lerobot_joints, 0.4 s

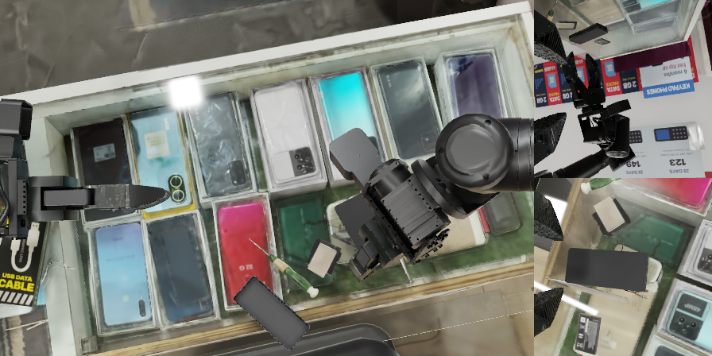R joints -86 -57 113 -123 -148 39 -64, 240 -187 54, -11 -3 -99, 36 -93 -1, 56. L joints -67 55 -92 -79 105 49 -64, 359 91 181, -17 -99 -3, -17 0 99, 58. Camera 156 3 1054, 22 -5 -97, -20 -98 0
{"right_j1.pos": -86.4, "right_j2.pos": -56.6, "right_j3.pos": 113.3, "right_j4.pos": -122.7, "right_j5.pos": -147.5, "right_j6.pos": 38.8, "right_j7.pos": -64.4, "right_grip.pos": 59, "left_j1.pos": -66.5, "left_j2.pos": 54.9, "left_j3.pos": -92.2, "left_j4.pos": -79.5, "left_j5.pos": 105.1, "left_j6.pos": 48.9, "left_j7.pos": -63.5, "left_grip.pos": 62}

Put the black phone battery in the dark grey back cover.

{"right_j1.pos": -88.1, "right_j2.pos": -62.1, "right_j3.pos": 113.9, "right_j4.pos": -117.0, "right_j5.pos": -147.6, "right_j6.pos": 45.5, "right_j7.pos": -61.1, "right_grip.pos": 59, "left_j1.pos": -66.5, "left_j2.pos": 54.9, "left_j3.pos": -92.2, "left_j4.pos": -79.5, "left_j5.pos": 105.1, "left_j6.pos": 48.9, "left_j7.pos": -63.5, "left_grip.pos": 62}
